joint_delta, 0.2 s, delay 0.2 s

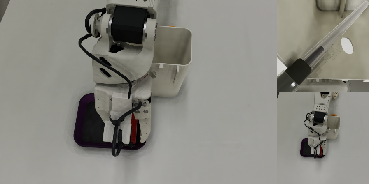R joints 11 54 -56 65 96, 338 -60 43, 45 -9 -89, 14 99 -2, 29. Camera 434 -44 384, -42 0 -91, 3 100 -2

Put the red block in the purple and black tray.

R499286620527499501
